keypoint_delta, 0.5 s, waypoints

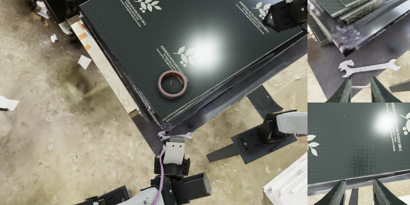R 321 513 406, -19 89 41, 91 1 41, 30. L 56 737 95, 5 60 80, 100 0 -6, 21. Camera 814, 0 95 31, 100 0 0

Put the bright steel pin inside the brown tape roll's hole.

R495504494494499498502499504 L506442529515529467526524480
